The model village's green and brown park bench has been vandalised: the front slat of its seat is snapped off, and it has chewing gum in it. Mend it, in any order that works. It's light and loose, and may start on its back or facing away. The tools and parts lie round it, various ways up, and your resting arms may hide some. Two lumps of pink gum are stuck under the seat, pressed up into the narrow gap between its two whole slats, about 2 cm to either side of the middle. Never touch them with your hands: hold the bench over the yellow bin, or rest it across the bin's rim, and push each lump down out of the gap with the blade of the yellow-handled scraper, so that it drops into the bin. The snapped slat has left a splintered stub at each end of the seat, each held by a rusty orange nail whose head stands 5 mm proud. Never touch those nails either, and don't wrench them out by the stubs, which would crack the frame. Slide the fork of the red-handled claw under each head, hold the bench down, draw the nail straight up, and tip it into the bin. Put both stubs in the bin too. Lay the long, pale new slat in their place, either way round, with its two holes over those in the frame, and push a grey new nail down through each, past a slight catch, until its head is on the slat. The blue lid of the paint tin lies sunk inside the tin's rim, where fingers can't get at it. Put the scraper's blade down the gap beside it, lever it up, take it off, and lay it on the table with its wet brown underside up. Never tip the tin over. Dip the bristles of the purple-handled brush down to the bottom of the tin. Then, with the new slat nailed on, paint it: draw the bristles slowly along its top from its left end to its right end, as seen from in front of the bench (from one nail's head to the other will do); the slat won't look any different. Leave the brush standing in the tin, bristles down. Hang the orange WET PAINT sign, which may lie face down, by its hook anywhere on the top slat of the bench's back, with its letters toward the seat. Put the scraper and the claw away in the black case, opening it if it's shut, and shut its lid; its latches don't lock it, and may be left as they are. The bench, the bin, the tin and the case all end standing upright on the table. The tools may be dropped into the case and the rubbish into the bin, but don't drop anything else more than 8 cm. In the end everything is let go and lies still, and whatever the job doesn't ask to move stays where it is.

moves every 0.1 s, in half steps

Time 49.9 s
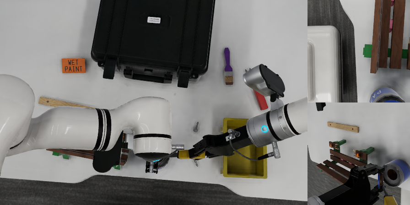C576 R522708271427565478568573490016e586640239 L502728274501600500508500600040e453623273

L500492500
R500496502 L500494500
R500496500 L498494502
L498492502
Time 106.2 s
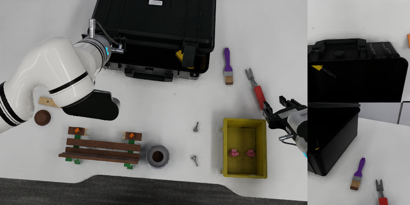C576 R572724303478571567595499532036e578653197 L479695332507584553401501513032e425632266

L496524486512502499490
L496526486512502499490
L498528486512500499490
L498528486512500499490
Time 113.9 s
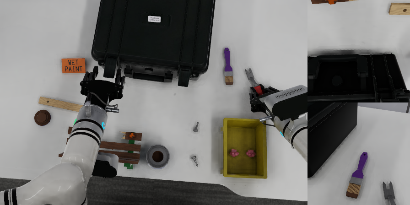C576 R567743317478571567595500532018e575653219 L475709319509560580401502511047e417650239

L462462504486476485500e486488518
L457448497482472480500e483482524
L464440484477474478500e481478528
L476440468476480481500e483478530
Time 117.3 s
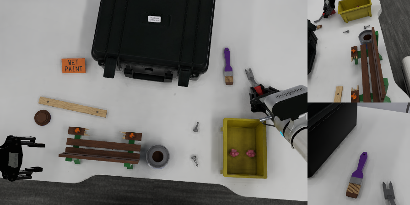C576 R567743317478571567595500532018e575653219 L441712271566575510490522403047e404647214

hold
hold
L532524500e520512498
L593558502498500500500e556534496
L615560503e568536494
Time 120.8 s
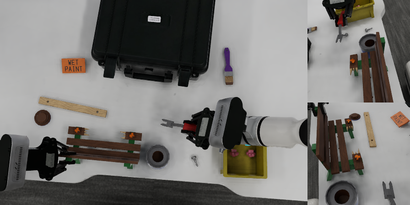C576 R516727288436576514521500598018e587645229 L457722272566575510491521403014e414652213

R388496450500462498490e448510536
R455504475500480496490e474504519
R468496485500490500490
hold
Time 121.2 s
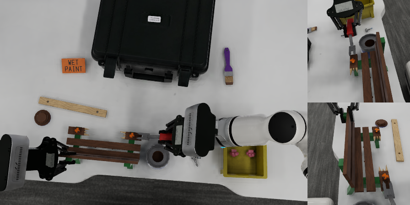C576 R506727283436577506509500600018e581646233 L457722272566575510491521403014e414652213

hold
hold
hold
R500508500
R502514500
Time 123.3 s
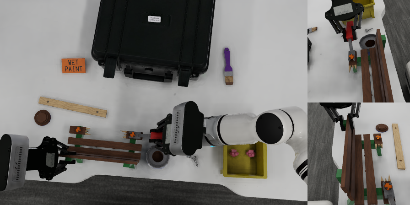C576 R501724284437577506509500600018e581644236 L457722272566575510491521403014e414652213

R496472500
R500470500
R502482500
R502494500
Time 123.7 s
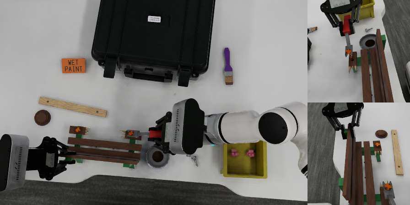C576 R501720284437577506509500600018e583643236 L457722272566575510491521403014e414652213

hold
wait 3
L502500500498500504490e502500500
L506502501495500509490e505502506
L510502503497502510490e507504507
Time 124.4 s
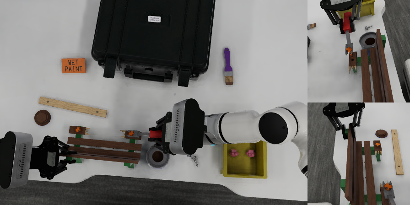C576 R501720283437577506509500600018e583643236 L457722272563577509490519402014e414652214

L506502501499502506490e504502504
hold
hold
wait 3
R510502501498502500490e504500496
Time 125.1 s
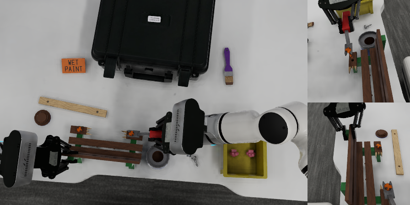C576 R501720283437577506509500600018e583643236 L458722272562578508489519402014e415653214

R534504502496508502490e514506478
R573508504493518509490e525512455
R609514500491526513490e535514432
R638518489491532513490e539514413
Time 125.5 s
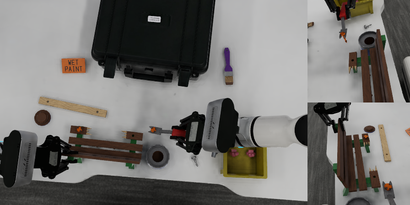C576 R513721285433574510518503598018e587645229 L458722272562578508489519402014e415653214

R654514475494536515490e537510399
R667510461498538514490e534504390
R669506449503540510490e526496388
R660500440507536505490e518490393
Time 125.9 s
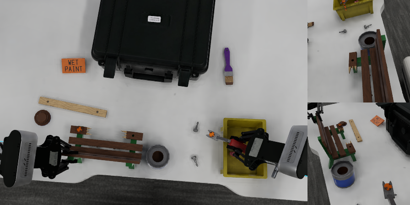C576 R545722279431567528541504591018e594646208 L458722272562578508489519402014e415653214

R640494438508532503490e510488410
R609492448506526501490e504488431
R566494464504516500490e502490460
R526496485502506500490e500496484
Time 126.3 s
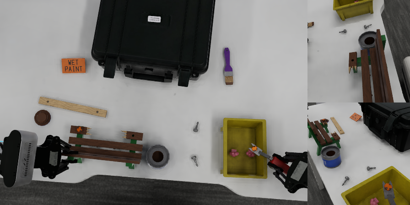C576 R568720269437565543556500583018e595644193 L458722272562578508489519402014e415653214

R506498497
hold
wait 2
R498498502493500491490
R496496502486500479490
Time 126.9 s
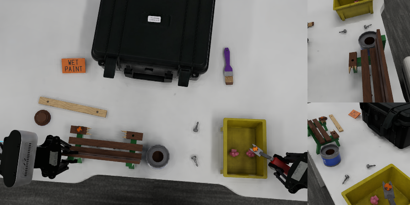C576 R568720269440569540557502582018e595643192 L458722272562578508489519402014e415653214

R498494502485498472490
R502496500483498470490
R502494502482496468490
R500492504482496468490
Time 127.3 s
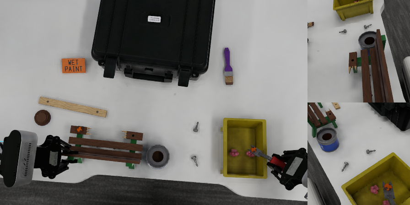C576 R567719269456585529558502581018e599640193 L458722272562578508489519402014e415653214

R499492506482496468490
R497494506482494468490
R495494509487494473490
R495494509490496481490
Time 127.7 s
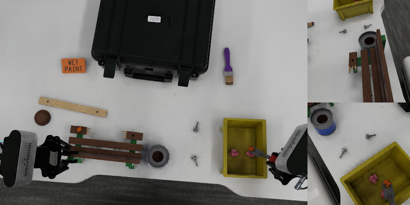C576 R567718269474595517557501582018e601640203 L458722272562578508489519402014e415653214

R493496507490498485490
R491498507492498487490
R492498505497498492490
R492498503495498492490
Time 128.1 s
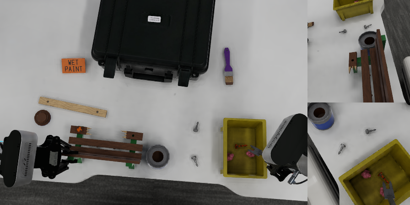C576 R567718270482598512557500582018e600640211 L458722272562578508489519402014e415653214

R494500503493498491490
R491498505493498489490
R494498503493500489490
R492498505493498489490
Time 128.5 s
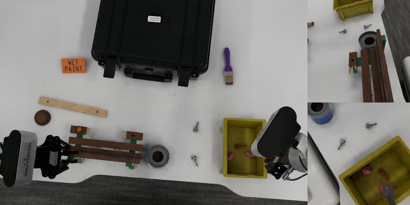C576 R566718270490599507557500582018e598641218 L458722272562578508489519402014e415653214

R492500505493498489490
R491500505491498489490
R492498503491500489490
R492498505493500489490
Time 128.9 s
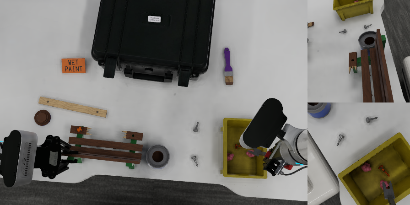C576 R565717271497600501557501582018e595641226 L458722272562578508489519402014e415653214

R494500503495498492490
R494500501
hold
hold
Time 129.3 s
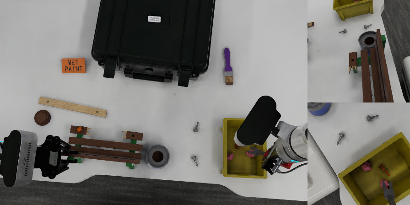C576 R565717271500600499556501583018e594640230 L458722272562578508489519402014e415653214

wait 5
R463492514505494508490e507488511
R394476526511482523490e516466538
R380470521509478527490e517458544
R441480509506488513490e509474525
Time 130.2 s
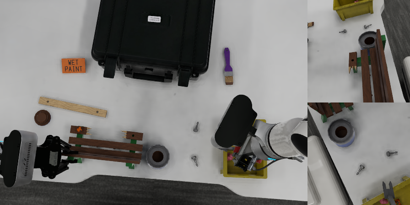C576 R548714273488599502548504588018e595636235 L458722272562578508489519402014e415653214

R492494505
R504500502
hold
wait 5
R488504501498498502490e496500504
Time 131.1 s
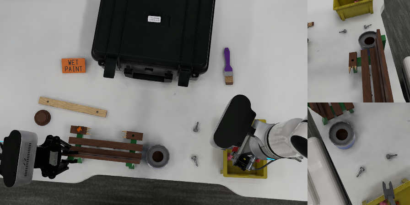C576 R547713274487599503547503588018e596635235 L458722272562578508489519402014e415653214

R452512503497490512490e485506512
R402520507497482525490e470514517
R360524508498476534490e453518525
R332524511500474540490e441520531
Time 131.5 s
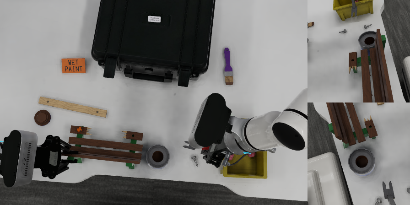C576 R531717275473596500536510593018e591637238 L458722272562578508489519402014e415653214

R321522516503476542490e431520532
R321520520507478542490e423520531
R331520523512482537490e421516527
R352520525515486530490e422514521
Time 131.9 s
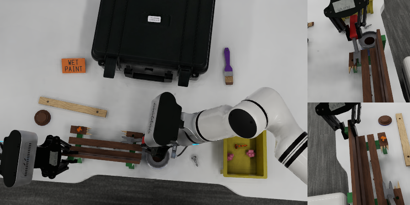C576 R493723281445584499515511598018e575641245 L458722272562578508489519402014e415653214

R376520528517490524490e427510516
R404520527516496516490e437506511
R434518519513498509490e450504506
R459510511509498505490e468502502
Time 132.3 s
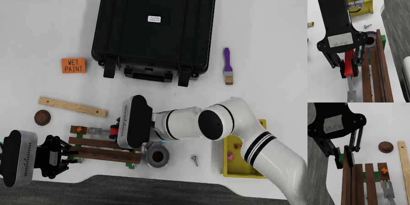C576 R477727286437578506511501599018e564642247 L458722272562578508489519402014e415653214

R480504502e486502502
R494500499
hold
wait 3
R498498498e498498502
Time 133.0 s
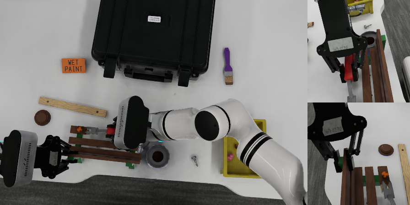C576 R476727286437577506511500599018e563642247 L458722272562578508489519402014e415653214

R496498498e498498502
R498498502500500498490e498498502
Re498498502
hold
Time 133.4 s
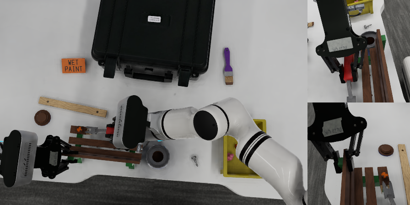C576 R476727287437578506511500599018e563642247 L458722272562578508489519402014e415653214

hold
hold
hold
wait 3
R500506500
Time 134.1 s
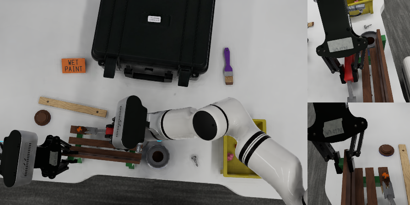C576 R476727286437578506510500599018e562642247 L458722272562578508489519402014e415653214

R500514500
R492508501
R486502502
R482498504
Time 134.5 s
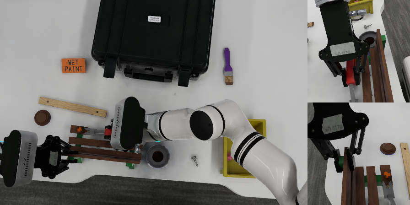C576 R474729286437578506510501599018e560642247 L458722272562578508489519402014e415653214

R482498504e490488515
R484500502e490486517
R489500505
R487498506
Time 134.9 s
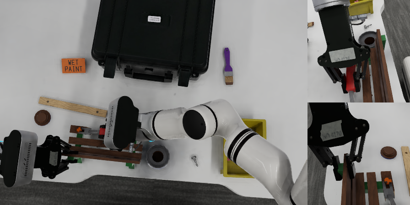C576 R471729287437578506510501599018e558640249 L458722272562578508489519402014e415653214

R484500504
R490500501
hold
R500492500
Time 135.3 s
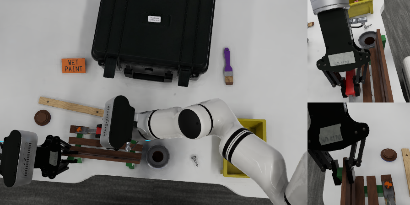C576 R470729287437578506511501599018e556640250 L458722272562578508489519402014e415653214

R500484500
R500480502
R500480502e516480518
R502480504e517476522
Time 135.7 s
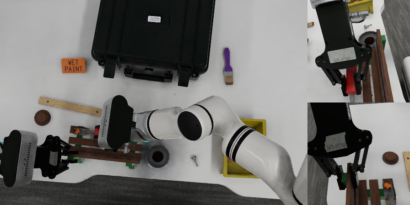C576 R469726286437578505510501599018e558638251 L458722272562578508489519402014e415653214

R503476510
R503472510
R503470506
R503480506
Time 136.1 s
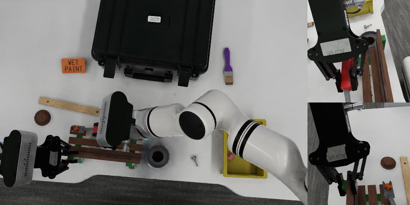C576 R469720286437578506511501599018e561634255 L458722272562578508489519402014e415653214

R505492506
R504498504
hold
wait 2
R506500503498502500490e506500499
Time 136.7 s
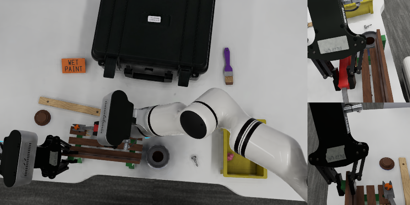C576 R470720287437578506510501599018e563634255 L458722272562578508489519402014e415653214

R521502506496506502490e517506492
R544504513494510505490e536514482
R568506517491514507490e553522470
R591508518489518511490e566526456
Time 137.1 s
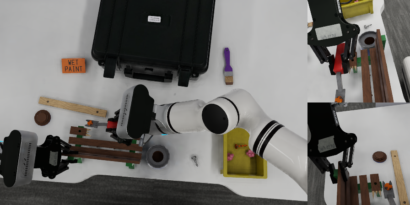C576 R479720289434575507516505598018e570637250 L458722272562578508489519402014e415653214

R610510514489522513490e576528441
R632514509489526513490e582528426
R649514501493526513490e583526412
R664514490497528510490e579520399
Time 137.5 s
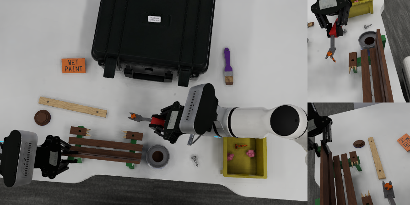C576 R505722291429569515531511595018e585642235 L458722272562578508489519402014e415653214

R674512475499528510490e574512387
R679510462503528506490e563504382
R676506450504528502490e553494381
R666500437508524499490e541486385
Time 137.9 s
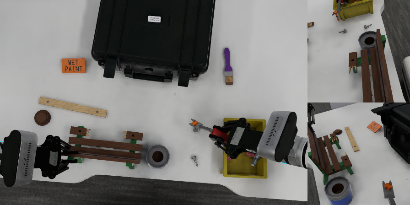C576 R540722284431565530546508588018e597642213 L458722272562578508489519402014e415653214

R653496433508520497490e530482394
R631492431508516495490e520478407
R606490438507514493490e513478422
R577490451505510493490e507480441
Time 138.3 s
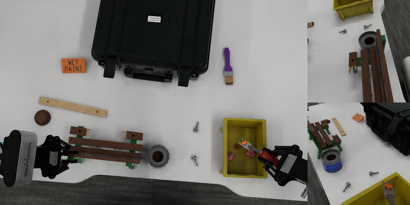C576 R564721271437566541555501584018e601639196 L458722272562578508489519402014e415653214

R547492471502506496490e504488465
R519496488e503494488
R504498498
hold
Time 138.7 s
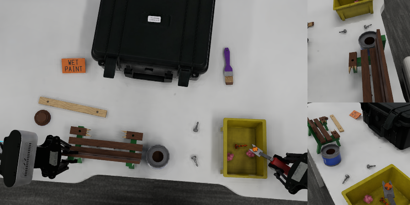C576 R568720268438566542556500583018e602637192 L458722272562578508489519402014e415653214

hold
hold
R500498502495500491490
R498496502488500479490
R500492504485498472490
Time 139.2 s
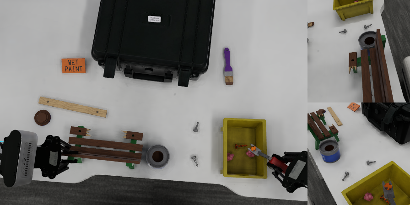C576 R567720269445574538558502582018e605634192 L458722272562578508489519402014e415653214

R502494502482496468490
R503492506484494468490
R503490508484494468490
R503490510484494468490
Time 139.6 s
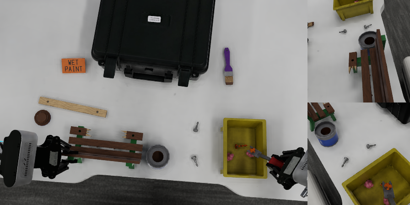C576 R567719268462589525558502581018e611627199 L458722272562578508489519402014e415653214

R499490510484492468490
R497494510487494473490
R493496511490494479490
R491498509490496485490
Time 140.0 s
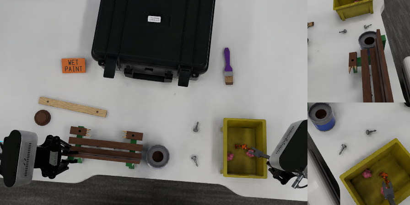C576 R567718269478596515557500582018e611626212 L458722272562578508489519402014e415653214

R491496509492498487490
R495498507495498492490
R492498505495498492490
R496500502493500489490
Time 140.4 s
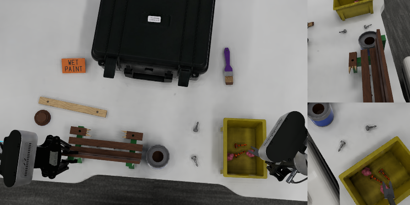C576 R567718270484598510557501582018e610627219 L458722272562578508489519402014e415653214

R492498505492498487490
R493498507492498487490
R493498507493498491490
R492498505493498491490
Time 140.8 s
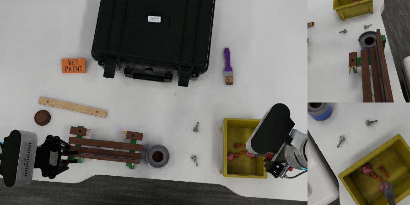C576 R566718270494600504557500583018e606628228 L458722272562578508489519402014e415653214

R494498503493500489490
R491498505492498487490
R493498507492498487490
R492498505495498494490
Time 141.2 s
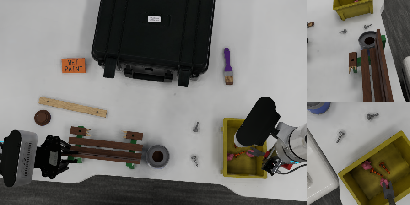C576 R565717271502600499556500583018e602628235 L458722272562578508489519402014e415653214

R496500502
hold
hold
hold
L500500500500500500522
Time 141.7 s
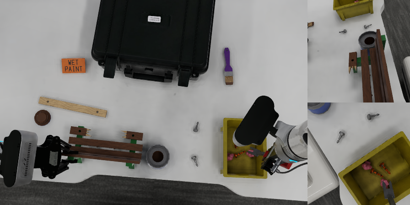C576 R565717271502600498556500583018e601628236 L458722272562578508489519402014e415653214

L500500500500500500522
L502498500500500500519
L502496502
L496490500
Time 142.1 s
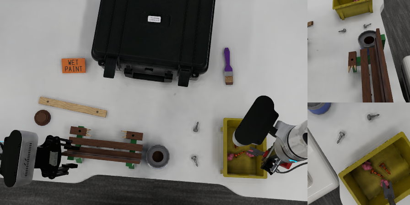C576 R565717271502600498556500583018e601628236 L458722272562578508489519402035e414652214

L488482499
L482478498e475488495
L479478496e475488495
L488486497
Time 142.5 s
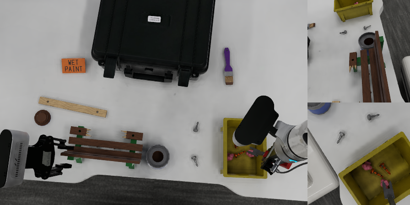C576 R565717271502600498556500583018e601628236 L455718272562578508489519402035e411651214

L496494498
hold
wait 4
L492504501503504506500e496498502
L472512505508516521500e487494508
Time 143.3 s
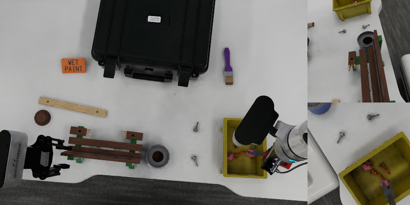C576 R565717271502600498556500583018e601628236 L453718272559580507486519403035e410650214

L443518516519530540500e474486515
L421512535530544553500e464480522
L409498552537554562500e459474527
L412476574544560568500e455468531
